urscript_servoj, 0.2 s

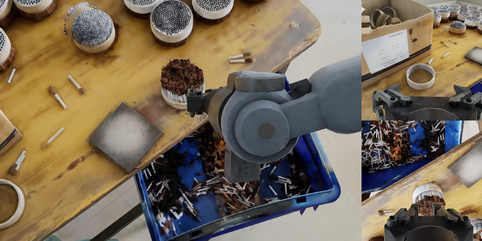R joints 24 51 -73 122 -42 -17 -73, 448 -62 78, 52 5 -85, 20 96 17, 26. L joints 108 -80 -73 -135 -14 34 44, 304 335 80, 79 -21 -57, -25 -97 0, 103. Camera 143 78 904, 31 -11 -95, -33 -95 0
servoj([0.4112, 0.8950, -1.2722, 2.1347, -0.7375, -0.2917, -1.2789]) # right
rq_move(190) # right
servoj([1.8865, -1.4040, -1.2779, -2.3500, -0.2408, 0.5918, 0.7685]) # left
rq_move(0) # left

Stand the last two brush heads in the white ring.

servoj([0.4105, 0.7086, -1.2081, 2.1071, -0.5895, -0.1380, -1.1029]) # right
